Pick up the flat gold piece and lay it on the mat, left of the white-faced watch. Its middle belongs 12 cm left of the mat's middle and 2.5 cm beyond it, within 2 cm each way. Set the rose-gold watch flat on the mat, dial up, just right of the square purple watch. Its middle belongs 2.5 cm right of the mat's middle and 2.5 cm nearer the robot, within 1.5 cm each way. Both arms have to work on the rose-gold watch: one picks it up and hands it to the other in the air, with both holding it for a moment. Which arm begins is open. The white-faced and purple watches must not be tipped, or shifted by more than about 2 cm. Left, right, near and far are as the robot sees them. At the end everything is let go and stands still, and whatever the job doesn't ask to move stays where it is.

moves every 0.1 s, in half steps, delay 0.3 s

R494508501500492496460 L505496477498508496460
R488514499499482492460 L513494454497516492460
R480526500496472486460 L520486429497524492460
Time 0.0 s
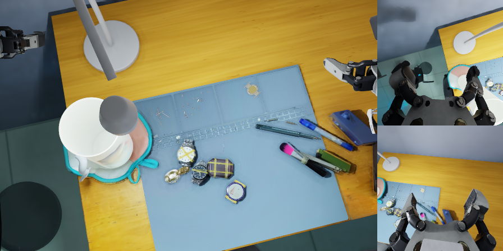C576 R569649325469556577593500538121e615654215 L420654332501583555600500498120e381623231

R476532501496464482460 L528484410497528490460e456468433
R474536501494460481466 L537480397497532490460e455458423
R474538503494458479481 L538480389497534494469
R474538503496458478495 L547484386497536490484
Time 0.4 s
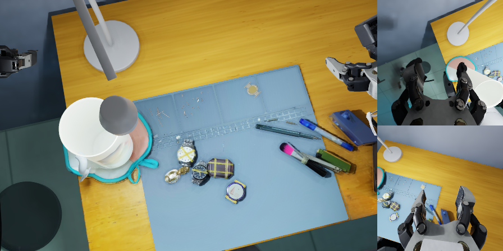C576 R566653324461559570585493553069e616651216 L425652321514584552598493484069e376622223

R472536503496458478500 L548488388497538488494
R470536501496456478500 L545496386494538487500
R472536503496456478500 L545502386492538485500
R472534503496458480500 L550510388488540485500
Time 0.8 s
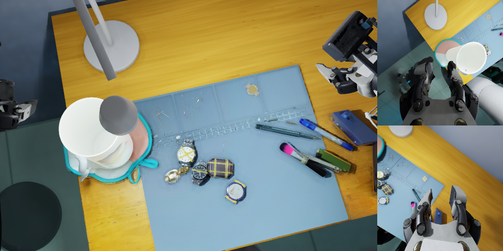C576 R560661324451569553562484577043e619645223 L435648297534584543590485459031e369615207

R468534504496458480500 L552514389486540483500
R468534504496456480500e481480561 L559518395484538480500
R466534504496456480500e491454561 L563526400481536478500
R472534503495456476500 L563528420484528480500
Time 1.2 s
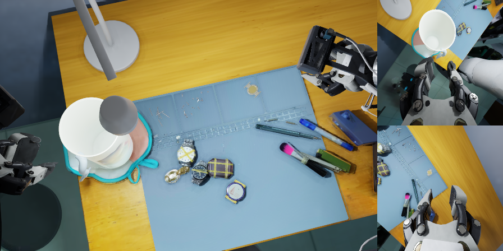C576 R555669324449579534530479593043e616643234 L446648273555580524571471436031e366607194

R476534503495456476500 L557526437486520483500
R486542502495450470500e478260587 L546518459489514489500
R498552502494444464500e433242600 L531514474491508493500
R517560504493436457500e393248605 L515508488496504496500
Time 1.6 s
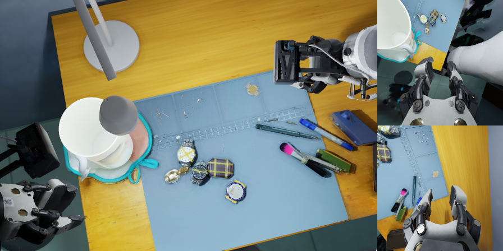C576 R546675324450585517499480598043e614633246 L459652254569572502549455426031e366606191

R539562510496432448500e361266604 L506504495
R565558519497430442500e340296595
R575550526501430439500e328338580
R574534530502440443500e344386560
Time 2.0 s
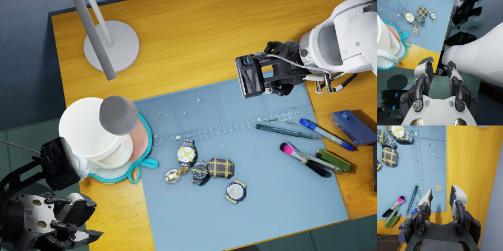C576 R530682322451587502473483595043e607613258 L464654250572569495543449425031e366609193

R552520528501450456500e368434541
R520510520501470474500e414472522
R503510506501486488500
R502506502500494496500
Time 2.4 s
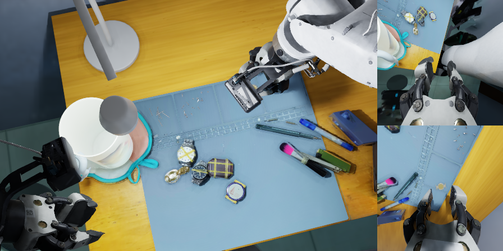C576 R535691324477597487436495577043e585593271 L464654250572569494543449425031e366610194

hold
hold
hold
hold
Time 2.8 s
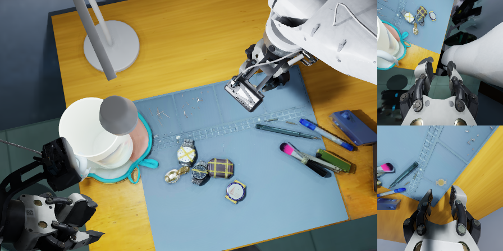C576 R536693325487598485428501570043e575590274 L464654250572569494543449425031e366610194

R498516498
R496530498
R496546496
R496552498e469516510
R498542496e465506508
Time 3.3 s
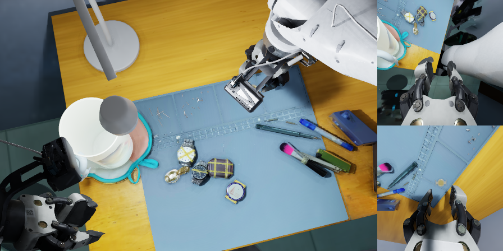C576 R536695325487598485428501570043e574591274 L464654250572569494543449426031e366610194

R506528497
R504514500
R500510500
R500506500e476492501
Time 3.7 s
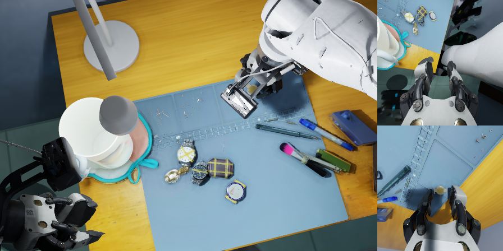C576 R535703325487598485428501570043e570595276 L464654250572569494543449426031e366610194

R500508498e472488501
R504508498502500498470
R504506498500500498470
R502506496500498498480
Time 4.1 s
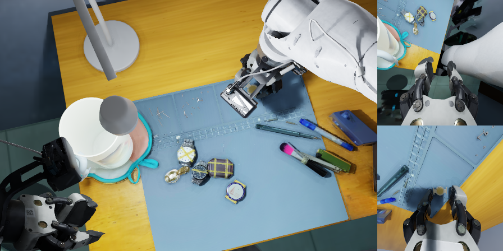C576 R535704325486598485429501570044e567594276 L464654250572569494543449426031e366610194

R501504494500500500486e482492500
R501504494500500500486e482492500
R503506494498498498486
R503506494
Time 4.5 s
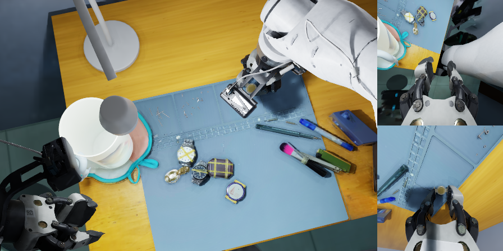C576 R535704326487598486429500570029e565593276 L464654250572569494543449426031e366610194

R504506496
R504504496
R504504496
R503506494
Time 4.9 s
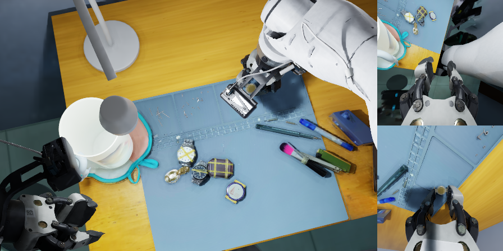C576 R535704326487598486428500570029e563592276 L464654250572569494543449426031e366610194

R503506494
R504504496
R504504496
R504506496
R504506496
R503504494
R501484494
R501464494
R480442482498506504490
R460434464495512509490
R429456440492516515490e492446479
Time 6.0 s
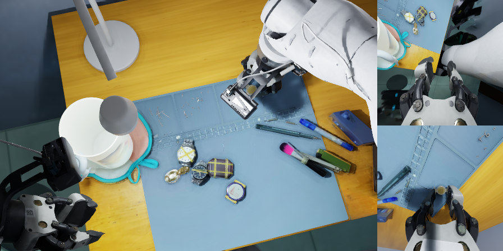C576 R535702325487598485428501570029e563590275 L464654250572569494543449426031e366610194

R409480424490522517490e486458483
R409502410486522516490
R407508412488520517490
R407504410488520517490
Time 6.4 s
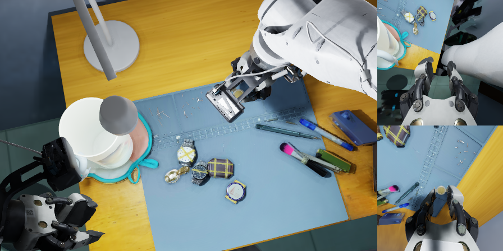C576 R524693316477596483437499577029e564581272 L464654250572569494543449426031e366610194

R407498410486520518490
R421496422488518515490
R432498433489514511490e510506503
R452500453493510507490e513510505
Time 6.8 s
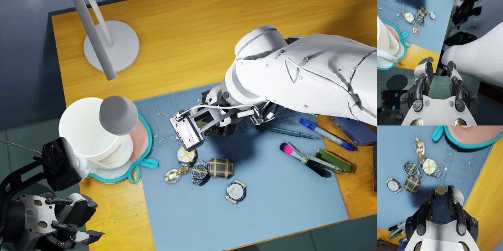C576 R504694298461590480451498587029e562578271 L464654250572569494543449426031e366610194

R466500466495506507490
R486500481
R495500491
hold
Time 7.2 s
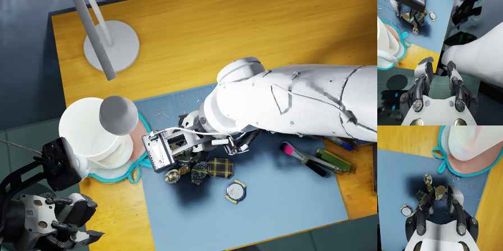C576 R492694287452585479460500592029e562578271 L464654250572569494543449426031e366610194

hold
R500502498506502497490
R498504498511504495490
R498504496521504490490
R498506496529504487490
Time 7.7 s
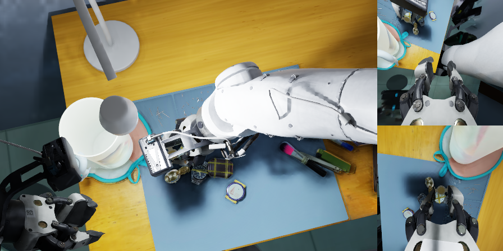C576 R491694286452585480461500592029e562578271 L464654250572569494543449426031e366610194

R495506493532504482490
R497506494534504480490
R495506493534504482490e458486489
R497508492534504482490e457496491
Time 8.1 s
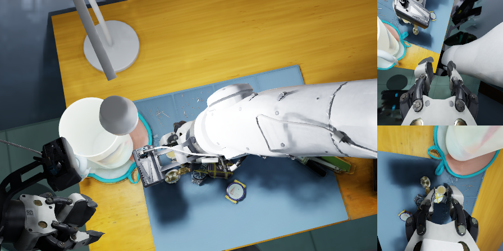C576 R491696287458591498465486593029e557574269 L464654250572569494543449426031e366610194

R495518489525502487490
R497528488515502490490
R501528492507502493490
R499522492
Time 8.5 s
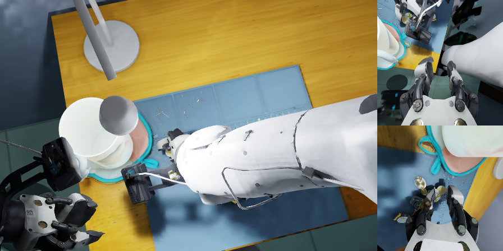C576 R490697288471593524466467588028e548571266 L464654250572569494543449426031e366610194

R498512502500500500514
R501506506500500500508
R500502504500500500505
Re509504505
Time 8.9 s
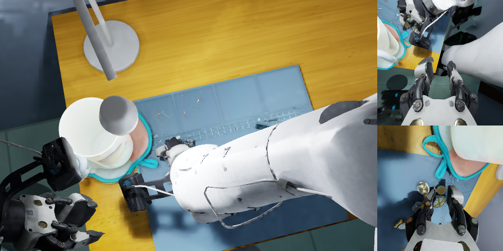C576 R489702286474592529466463587030e543574267 L464654250572569494543449426031e366610194

Re509504505
hold
hold
hold
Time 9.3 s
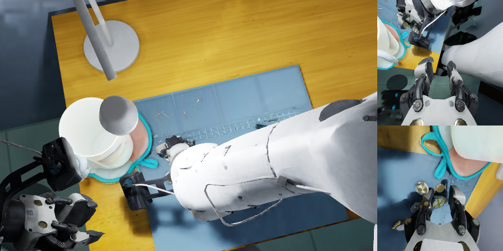C576 R490702287474592529466463587037e543575267 L464654250572569494543449426031e366610194

R498482500
R500464500
R515452492496510502500
R532450482490520503500
R549470472487532506515
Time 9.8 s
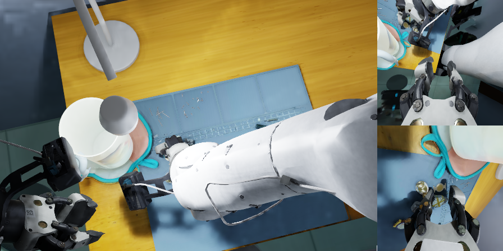C576 R489700287474592528466464587037e545574267 L464654250572569494543449426031e366610194

R559488467483542506515e575502506
R564502461478544504510e580514511
R558504463479544506500
R560504463480544504500
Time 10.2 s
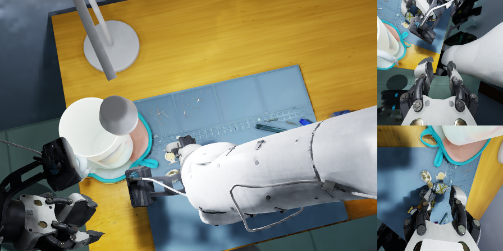C576 R497693283477594526484470594046e555568265 L464654250572569494543449426031e366610194

R562502465480544504500
R562500465478542504500
R561498467480542504500e587520486
R553500472484538504500e579524485
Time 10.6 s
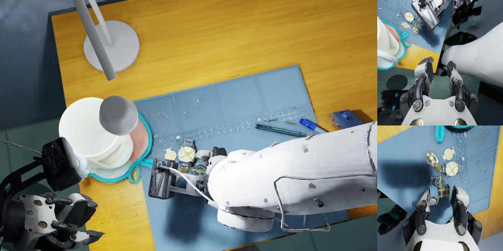C576 R509693275481596519517484597051e570571266 L464654250572569494543449426031e366610194

R543506469485532506500
R532508476490522503500
R522506485494514503500
R511502491498508502500
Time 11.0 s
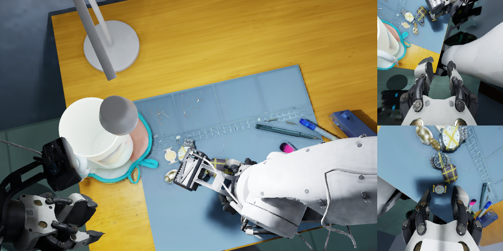C576 R520693269482598512544497590051e585575263 L464654250572569494543449426031e366610194

R504500496
hold
hold
hold
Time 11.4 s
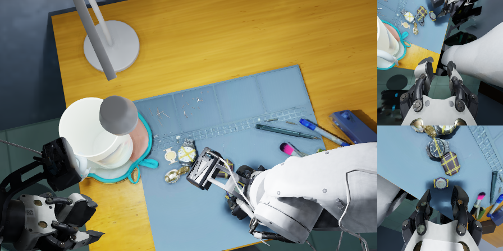C576 R524694267481598510552501585051e590576262 L464654250572569494543449426031e366610194

R500512500503500506500
R500522502505500509500
R504538498505500511500
R504546498508500513500
R505540491503500510500
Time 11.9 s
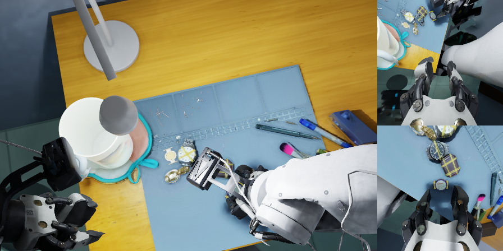C576 R523695267478597512552501585051e591578262 L464654250572569494543449426031e366610194

R505528491500500504500
R504516500
R502512500e506516503
R502508502500500500470e506512501
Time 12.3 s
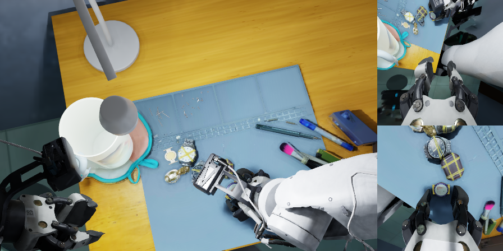C576 R523702267471594517552501586051e593584264 L464654250572569494543449426031e366610194

R500504500500502500470
R500502502500502500481
R500502500500500500485
R502502500500500500485
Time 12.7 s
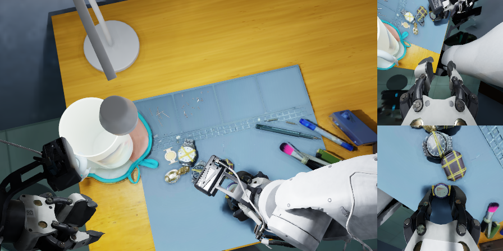C576 R524704267470594517552501586039e594586265 L464654250572569494543449426031e366610194

R502502500500500500485
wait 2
R502484500 L519506492495500494500
R502464500500498500490 L540514483491500491500
R499446512499486508490 L568526482487498489500
R501438524497476512490 L587532488485496488500
R512446533502470518490 L603538502486488485500
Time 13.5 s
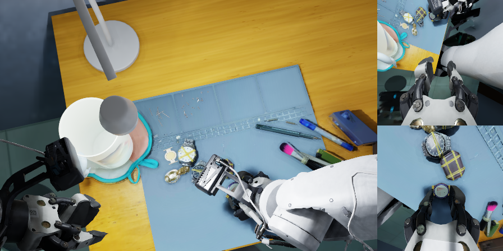C576 R524703267470594517552501586037e595585263 L466655249573568493542447427031e367612195

R516456530506464521490e563494436 L609542520490478487500
R522472520507466523490e562514445 L606540530493468489500
R520480516507466525490 L603538537493462489500
R520486516507466523490 L590534532491460489500
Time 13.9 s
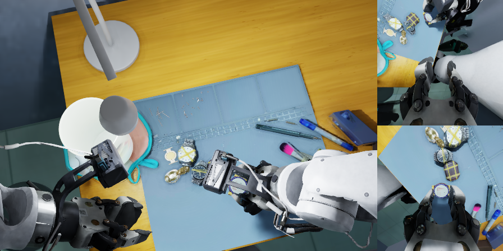C576 R524692269457590507531508595037e603578253 L485662250579561495544438435031e371626205

R520486518507466523490 L578532527488460487500
R518486518504464522490 L565528521484460486500
R517484522504464522490 L558526514480460486500
R512486521504472518490e514536500 L551522508478462484500
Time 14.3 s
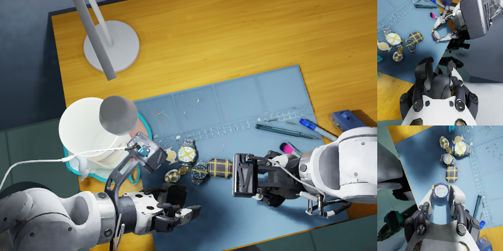C576 R528688271441580496501507600037e613582245 L504669260582555516556431453031e381642212

R510490517504478516490e510532503 L549520507478464480500
R505492509501484512490 L544520511475466479500
R505496507501490508490 L542520513473468479500
R501496506502494504490 L535520522478474482500
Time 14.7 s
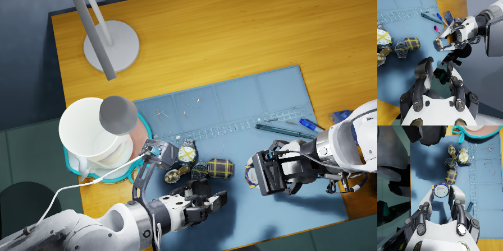C576 R531685273432571481476502597037e616587244 L515674265580549534557421480031e392656210

R500498504 L531518523480478484500
L519514524487484489500
Re487482510 L514510517491490493500
Re487482510 L506504513498494496500
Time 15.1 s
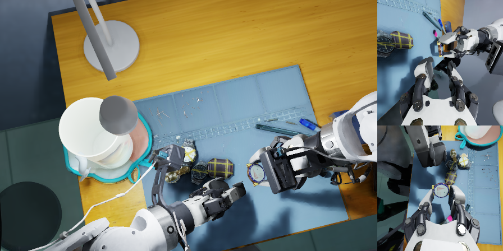C576 R532685274430568477469500595037e616589245 L523677269579545543547412505031e404667203

L501500506
L498500504
hold
hold
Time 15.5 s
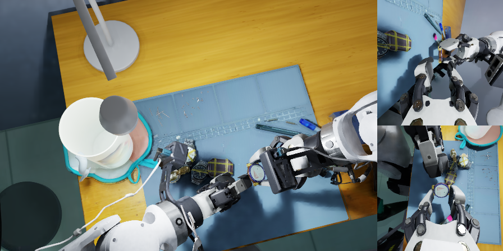C576 R532685274431568477469500595037e615587246 L526679272578544545543411513031e410670201

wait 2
L507504507
L517510512
L528514515
L532518516
L526514513
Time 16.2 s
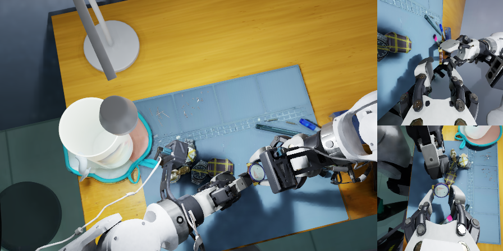C576 R532684275431568477469500595037e615587246 L526680273578543546543410513031e411670202

L517510508
L508504503500500502469
L504500500500500502469
L502498498500500500483
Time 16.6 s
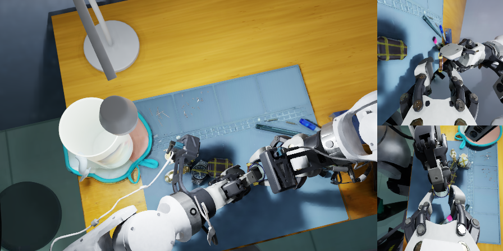C576 R532684275431568477469500595037e615587246 L532683276578543546543410513031e415672204

L502500498500502500491
L502500498500502500491
L502500498500500500492
hold
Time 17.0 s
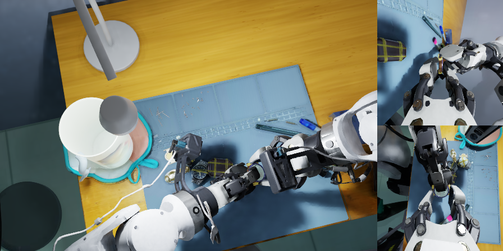C576 R532684275431568477469500595037e615587246 L532683276577544546543411513009e416672205

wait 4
R500498500500500500519
R502498502500500500519
R513486505500500500515
R521474508
R540458518e507472471 L500506504496498502491
R557448524e506466465 L499512506494494503491
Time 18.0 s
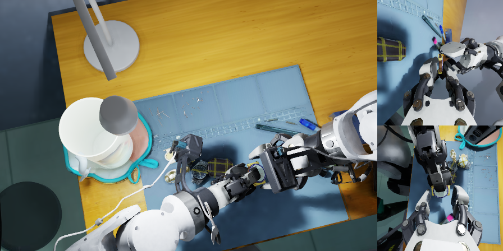C576 R532684275431568477469500595054e615587245 L532683276577544546543411513009e416672205

R568452533 L498522514489486507492
R569458537 L496534519483480510492
R552470528e498480484 L500538522481476510492
R535480522e486470498 L499546524477472513492
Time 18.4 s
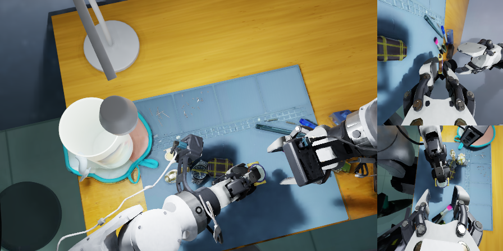C576 R541675277431568476468501595055e616582240 L532685277575547547545412517009e419673204

R521494510 L500550516483480508492
R508500503 L499552510491488505492e516502498
Re476470515 L495544507496494504491e496500504
Re466462520 L500526504
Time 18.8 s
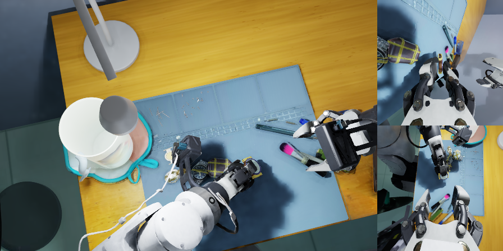C576 R550669282430568477469500595055e616579237 L532694281562560551547420537009e429675202

R506506495 L498512504
R504506498 L498504502
R502502498
hold
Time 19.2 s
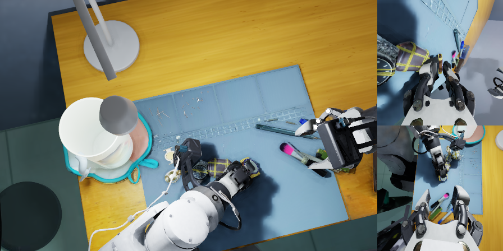C576 R550669282430568478469500595055e613574239 L532701282559562551547422541009e431676201

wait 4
L500498502500500500514
L502496504500500500513
L500494502500500500509
L500494500
L495492494
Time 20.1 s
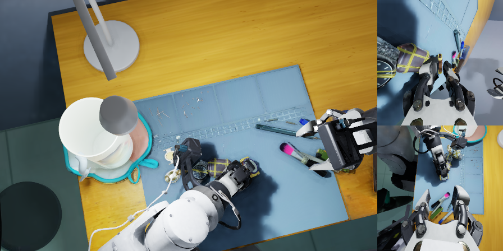C576 R551669282431568477469500595055e612574239 L532701282559562552547422541015e430675202

L489492491
L485490488e478498499
L482488486e476496499
L478474482
